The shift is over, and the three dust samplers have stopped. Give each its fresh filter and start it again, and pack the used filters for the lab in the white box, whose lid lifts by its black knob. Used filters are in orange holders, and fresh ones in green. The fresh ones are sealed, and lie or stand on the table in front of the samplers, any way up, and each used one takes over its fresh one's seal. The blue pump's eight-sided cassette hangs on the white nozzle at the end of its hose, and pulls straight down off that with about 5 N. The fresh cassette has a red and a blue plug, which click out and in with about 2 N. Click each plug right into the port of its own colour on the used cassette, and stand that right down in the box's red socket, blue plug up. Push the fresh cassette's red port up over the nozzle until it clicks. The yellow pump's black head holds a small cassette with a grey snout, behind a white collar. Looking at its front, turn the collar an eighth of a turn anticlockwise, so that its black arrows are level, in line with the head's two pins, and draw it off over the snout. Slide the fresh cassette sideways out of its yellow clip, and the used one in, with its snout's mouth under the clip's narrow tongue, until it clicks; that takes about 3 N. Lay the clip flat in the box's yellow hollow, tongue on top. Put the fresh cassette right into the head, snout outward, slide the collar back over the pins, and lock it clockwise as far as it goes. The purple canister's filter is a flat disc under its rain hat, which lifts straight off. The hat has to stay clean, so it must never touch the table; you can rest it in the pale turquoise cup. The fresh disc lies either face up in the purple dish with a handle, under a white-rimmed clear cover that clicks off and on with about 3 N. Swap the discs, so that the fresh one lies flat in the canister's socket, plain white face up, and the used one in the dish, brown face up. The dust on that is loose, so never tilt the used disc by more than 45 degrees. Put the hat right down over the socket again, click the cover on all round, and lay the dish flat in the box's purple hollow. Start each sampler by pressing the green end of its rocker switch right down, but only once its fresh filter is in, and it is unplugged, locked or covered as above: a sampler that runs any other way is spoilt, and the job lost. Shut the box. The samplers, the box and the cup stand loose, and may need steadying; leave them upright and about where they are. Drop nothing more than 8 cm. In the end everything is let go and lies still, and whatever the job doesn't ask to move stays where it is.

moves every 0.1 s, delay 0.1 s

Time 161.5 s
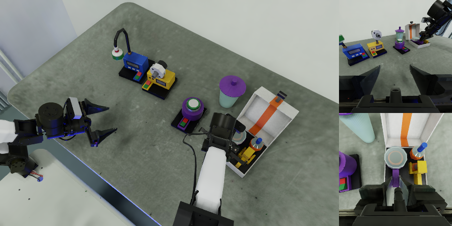C561 R547698326536587535571499429018 L453683346586535538540500408083

R502495504
R502495504
R501495504
R501495504
R502495504
R502496503
R501498501
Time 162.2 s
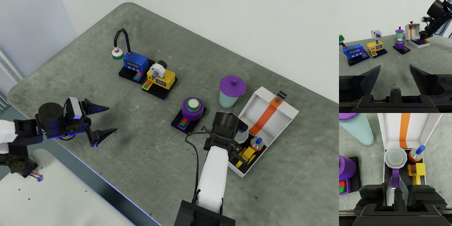C561 R548697327536586535570500429018 L453683346586535538540500408083

hold
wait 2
R500499499496500504490
R500498499492500508490
R499500498493499507490
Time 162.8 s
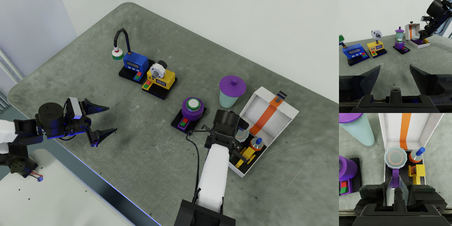C561 R549695328534588534570500429018 L453683346586535538540500408083

R498505495496500504490
R497505496498500502490
R498503498
R498503498
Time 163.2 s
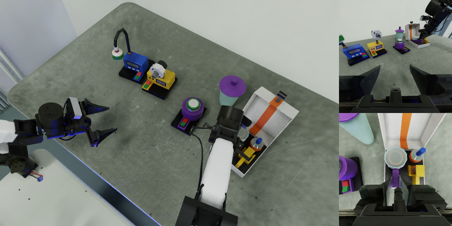C561 R549695327531590531571500429018 L453683346586535538540500408083

R498503499
R499503499
R499502499
hold
hold
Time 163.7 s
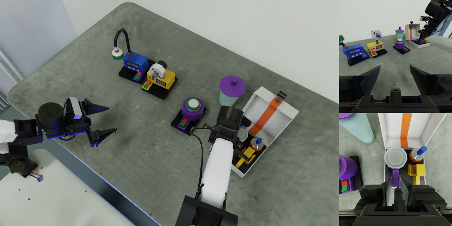C561 R548696327530590530571500429018 L453683346586535538540500408083

hold
R500503499
R500506499
R501507500
R502506501
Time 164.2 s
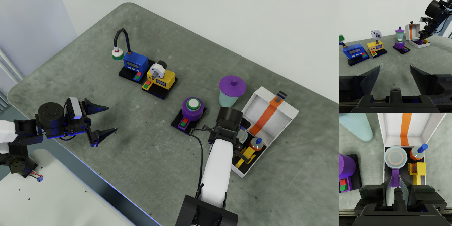C561 R548698326530591529571500429018 L453683346586535538540500408083

R501503501
R501501501
R502500502
R504499503
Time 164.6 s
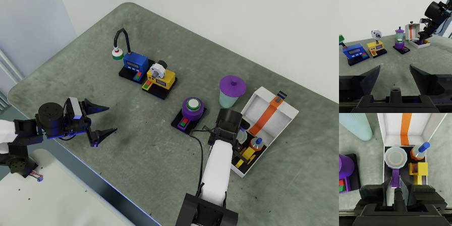C561 R548699327530591530571500429018 L453683346586535538540500408083

R504499504
R504499504
R502501502501500499490
R501503501503500497490
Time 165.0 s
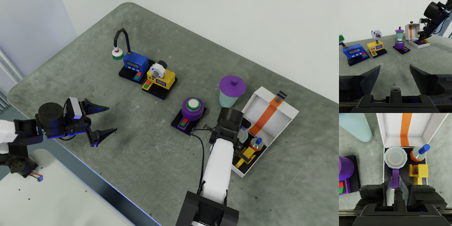C561 R549699327530591530571500429018 L453683346586535538540500408083

R501504501504501496490
R501503501504501496490
R501504500505500496490
R501504500505500495490
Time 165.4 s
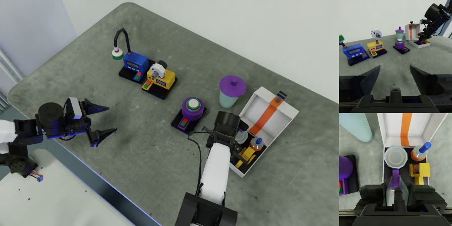C561 R549701327533588533571500429018 L453683346586535538540500408083

R501502500503500497490
hold
hold
hold
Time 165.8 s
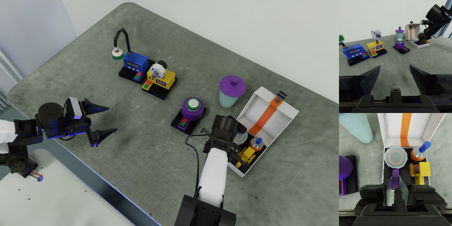C561 R549701327536586536571500429018 L453683346586535538540500408083

hold
hold
R501501501500501500516
R501500501500501500516
R500500500500500500511
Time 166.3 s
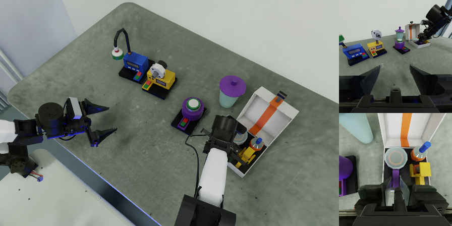C561 R549701327536586537571500429025 L453683346586535538540500408083

hold
hold
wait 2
R496487495
R492474490
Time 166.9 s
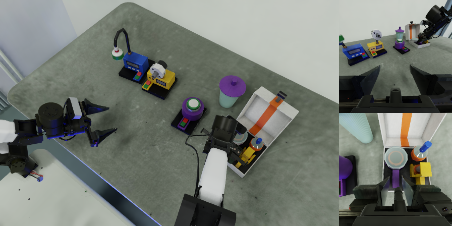C561 R549701327536586536571500429031 L453683346586535538540500408083

R493468503503499497500
R495471518506497495500
R500475539510494492500
R506476554513491489500
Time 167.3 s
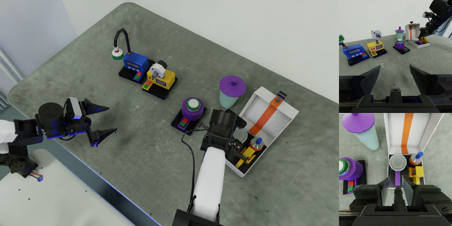C561 R547690330539582542572501431031 L453683346586535538540500408083

R508477562515490487505
R508477563516490487500
R508475563516490487500
R507475563516490487500
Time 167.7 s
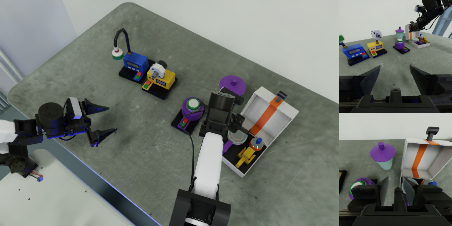C561 R551682353544566561580502440035 L453683346586535538540500408083

R504479553514491489500
R502484544511492491500
R500491525506494495500
R498497511502496498500
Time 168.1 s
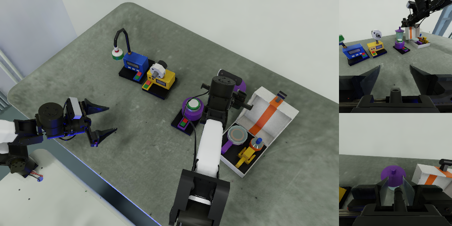C561 R554675371546549574585500447036 L453683346586535538540500408083

R497500504
R497502503
R497503503
R497502503
R498501503
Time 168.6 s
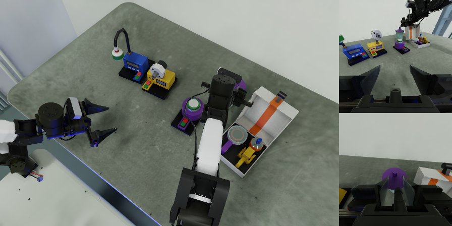C561 R554674372545548575586500449036 L453683346586535538540500408083

R499500502
hold
hold
hold
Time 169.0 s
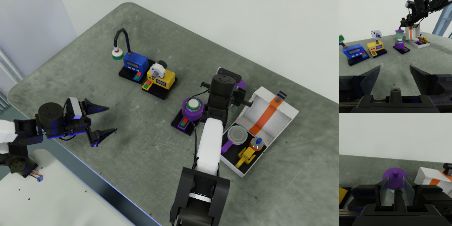C561 R553675373544548576586500450036 L453683346586535538540500408083

hold
R505505508501500499500
R510509516502501498500
R511512517
R511510515
R509504508
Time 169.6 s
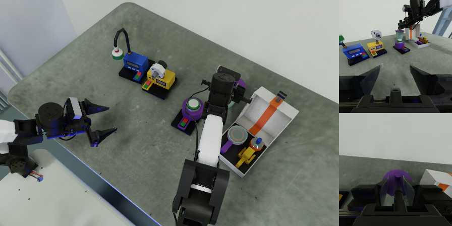C561 R555678379545546577586499450036 L453683346586535538540500408083

R505502501
R502501498499500500473
R501501498499500500473
R501501498499500500484
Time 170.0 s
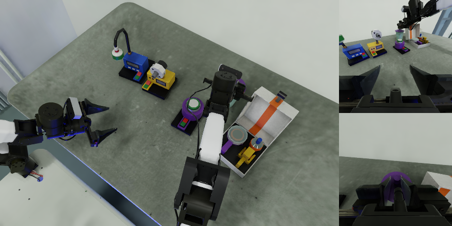C561 R557678380545546577586499449021 L453683346586535538540500408083

R501502498499500500491
R501502499499500500491
R501501499499500500491
R500495499
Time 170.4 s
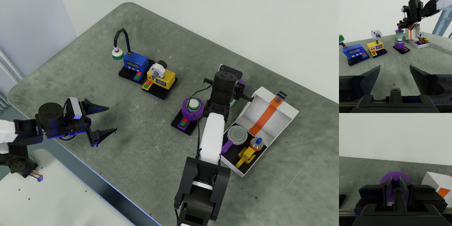C561 R557678380545546577586499450018 L453683346586535538540500408083

R500489499
R500480499
R500471500
R500462501503500500490
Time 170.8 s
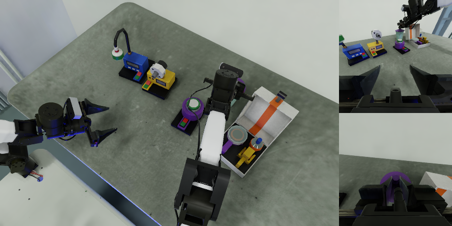C561 R557677380545549575586498450018 L453683346586535538540500408083

R500458501504500500490
R485465495503497500490
R469472489502495500490
R451483485502491500490
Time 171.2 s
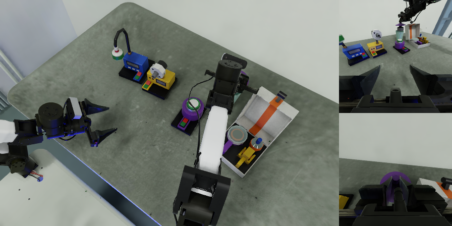C561 R555665378543548576587499451018 L453683346586535538540500408083

R439492483502489500490
R441507483503489500490
R447516485504490500490
R459518489504492500490
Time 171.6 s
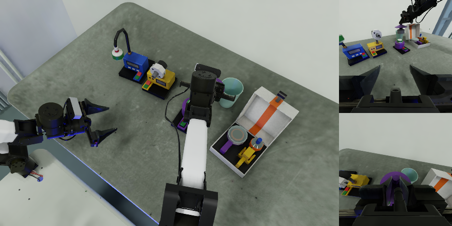C561 R532669370532551580593499464018 L453683346586535538540500408083

R468514492505494499490
R484499499506497499490
R494492502505499500490
R498493502503500500490
